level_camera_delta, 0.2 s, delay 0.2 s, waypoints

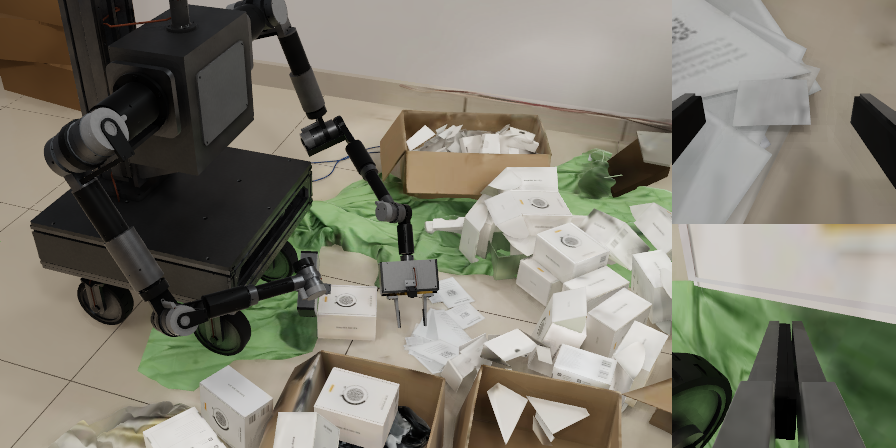R -65 1317 1581, 4 81 59, -5 59 -81, 0. L 201 1337 1497, 6 73 -68, -100 1 -8, 62. Camera 1387, 0 56 83, 100 0 0

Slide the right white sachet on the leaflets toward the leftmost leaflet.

R500500500499500499500 L503508491499499500500
